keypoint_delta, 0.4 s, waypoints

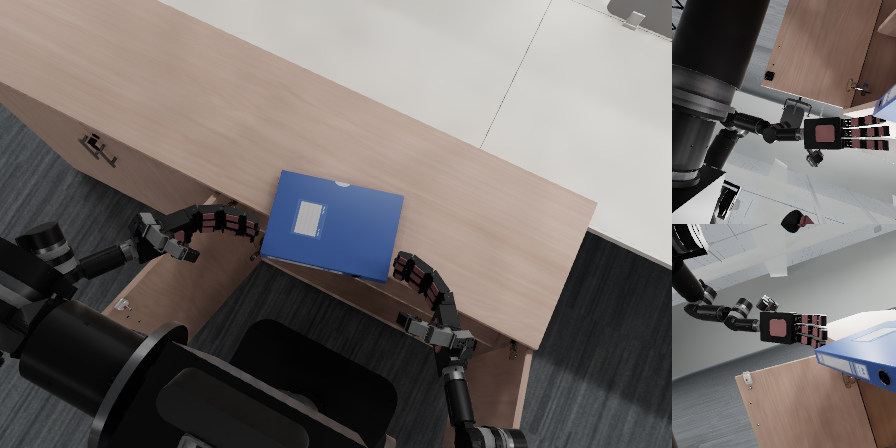R 138 1299 185, -34 -58 74, -42 80 43, 117, tips -37 84 168, 68 210 227, 66 238 202, 64 257 169. L -286 1304 307, 77 -62 12, -63 -77 5, 122, tips -34 -91 165, 69 -223 214, 65 -250 189, 61 -267 155. Camera 2343, 0 96 28, 100 0 0

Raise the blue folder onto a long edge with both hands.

R484504503496500498501501501t500500499i501500500m500500500r500500500 L516504497502500497500501499t500499499i500500500m500500500r500500500
